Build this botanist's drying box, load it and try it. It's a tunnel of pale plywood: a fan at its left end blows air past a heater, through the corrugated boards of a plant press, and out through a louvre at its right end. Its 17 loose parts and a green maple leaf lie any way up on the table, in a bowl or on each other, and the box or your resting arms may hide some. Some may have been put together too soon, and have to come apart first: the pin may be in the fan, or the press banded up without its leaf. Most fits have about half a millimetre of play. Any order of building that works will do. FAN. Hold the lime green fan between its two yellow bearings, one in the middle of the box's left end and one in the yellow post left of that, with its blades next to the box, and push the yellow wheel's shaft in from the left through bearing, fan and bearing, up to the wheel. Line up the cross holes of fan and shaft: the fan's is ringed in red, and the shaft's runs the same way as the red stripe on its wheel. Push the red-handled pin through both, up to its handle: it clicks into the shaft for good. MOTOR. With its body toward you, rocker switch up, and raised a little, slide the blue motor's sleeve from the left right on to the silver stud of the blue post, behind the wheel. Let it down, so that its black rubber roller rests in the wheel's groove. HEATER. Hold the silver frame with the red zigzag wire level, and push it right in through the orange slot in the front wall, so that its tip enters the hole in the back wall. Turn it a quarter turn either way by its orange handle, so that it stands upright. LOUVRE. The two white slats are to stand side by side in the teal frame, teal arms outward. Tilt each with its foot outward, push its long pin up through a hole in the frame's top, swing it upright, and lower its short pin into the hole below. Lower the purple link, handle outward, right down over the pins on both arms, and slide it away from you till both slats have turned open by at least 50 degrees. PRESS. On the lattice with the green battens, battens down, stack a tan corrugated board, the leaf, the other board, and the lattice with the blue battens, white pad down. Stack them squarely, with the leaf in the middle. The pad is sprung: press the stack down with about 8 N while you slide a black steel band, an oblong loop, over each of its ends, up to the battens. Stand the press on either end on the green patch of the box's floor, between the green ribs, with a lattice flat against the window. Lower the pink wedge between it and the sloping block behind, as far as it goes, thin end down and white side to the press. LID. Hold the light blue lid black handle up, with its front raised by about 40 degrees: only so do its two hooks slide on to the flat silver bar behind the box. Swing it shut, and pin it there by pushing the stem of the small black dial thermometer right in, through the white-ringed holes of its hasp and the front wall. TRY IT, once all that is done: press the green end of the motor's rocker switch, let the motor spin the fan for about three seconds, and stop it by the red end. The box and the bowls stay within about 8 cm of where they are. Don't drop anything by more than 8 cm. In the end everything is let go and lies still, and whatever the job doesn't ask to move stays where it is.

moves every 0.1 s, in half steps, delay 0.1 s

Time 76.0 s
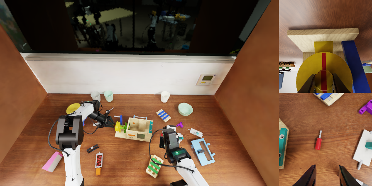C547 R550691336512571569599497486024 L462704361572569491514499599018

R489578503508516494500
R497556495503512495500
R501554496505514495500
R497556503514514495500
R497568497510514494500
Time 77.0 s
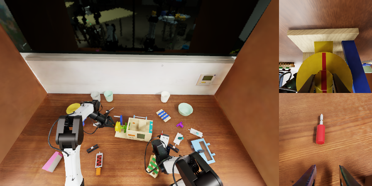C547 R547717338524562575596496473024 L462704361572569491514499599018

R492472541511502505500
R489472536512500503500
R490484522506498501500
R492488516
R492486516
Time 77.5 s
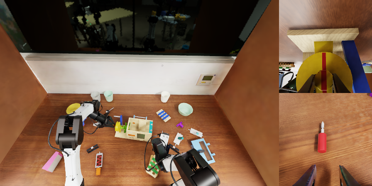C547 R546715341524559577596499472024 L462704361572569491514499599018

R491486518
R492488515
R496494509
R497498503
hold
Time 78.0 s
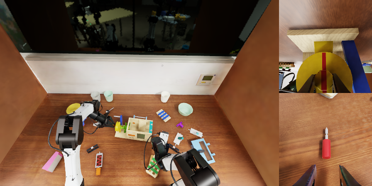C547 R545713343523558578596499472024 L462704361572569491514499599018

R500502508
R501506513
R501504511
R501504511
R503504513
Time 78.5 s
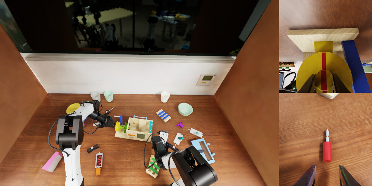C547 R546714345523558578596499472024 L462704361572569491514499599018

R503508513
R503510511
R504510509
R503506505
hold
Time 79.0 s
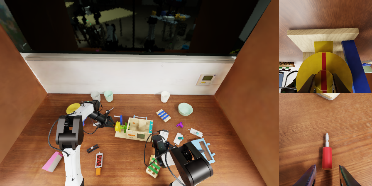C547 R546716347523558578596499472024 L462704361572569491513499599018

hold
hold
R500504508
R502508515
R501508513
